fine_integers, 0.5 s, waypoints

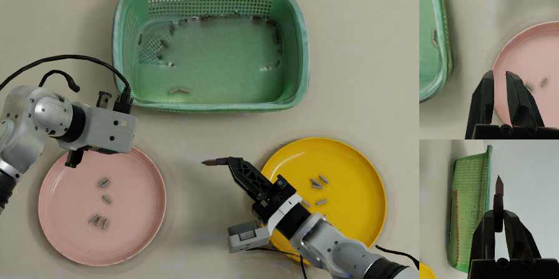R 305 -28 100, 63 78 -5, 6 2 100, 11. L 321 137 100, 9 -51 -86, -98 12 -17, 14. Camera 81 -18 927, 30 3 -95, 11 -99 0
30467,-2835,9970,7030,18835,18067,1064,32054,13667,9966,18035,-21318,6624,1415

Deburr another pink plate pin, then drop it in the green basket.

30473,-2838,9972,7032,18836,18061,0,25953,17043,4308,13327,-24175,2824,1442
